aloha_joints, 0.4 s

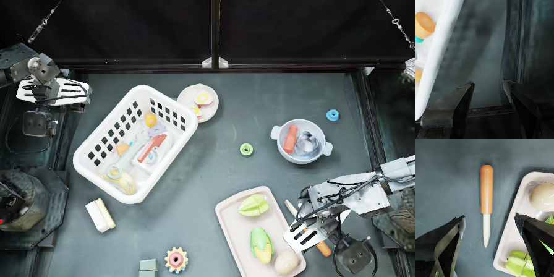R joints 10 -1 36 5 67 -117, -64 -217 74, -4 -21 -98, -59 80 -15, 61. L joints 57 -22 41 3 68 149, 207 347 137, 6 1 -100, 6 100 1, 35. Camera -222 7 851, 44 1 -90, 1 -100 -1
[0.997, -0.381, 0.719, 0.048, 1.186, 2.596, 0.57, 0.180, -0.024, 0.620, 0.095, 1.164, -2.038, 1.00]

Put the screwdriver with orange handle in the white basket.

[0.997, -0.381, 0.719, 0.048, 1.186, 2.596, 0.59, 0.169, -0.015, 0.625, 0.099, 1.164, -2.046, 1.00]
